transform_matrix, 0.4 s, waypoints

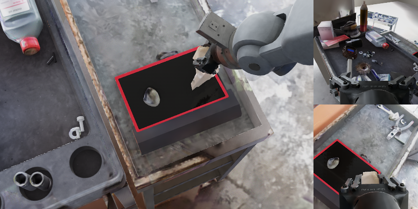R 476 -148 -30, 41 18 -90, 73 -65 20, 39. L 291 455 174, 73 -33 -59, -38 -92 5, 102. Camera 79 25 865, 31 -6 -95, -18 -98 0
right matrix: 0.548 0.731 0.407 0.476 0.738 -0.652 0.176 -0.148 0.394 0.203 -0.896 -0.030; gripper: 0.039
left matrix: 0.565 -0.380 0.733 0.291 -0.190 -0.924 -0.332 0.455 0.803 0.048 -0.594 0.174; gripper: 0.102

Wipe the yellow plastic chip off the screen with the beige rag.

right matrix: 0.519 0.747 0.414 0.467 0.758 -0.627 0.180 -0.153 0.394 0.221 -0.892 -0.034; gripper: 0.000
